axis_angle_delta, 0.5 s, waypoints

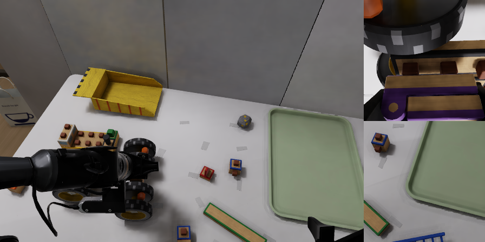R 195 -243 216, 68 22 -70, 31 -95 -1, 100. L 262 191 113, 48 11 -87, -23 97 0, 63. Camera -20 -9 693, 61 14 -78, 22 -97 0

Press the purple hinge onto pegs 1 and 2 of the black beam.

right position: 0.0 0.0 0.0; rotation: 0.85 -0.11 0.51 0.1; gripper: 10.0
left position: -0.1 0.0 -0.6; rotation: -0.70 -0.71 0.13 0.6; gripper: 2.2
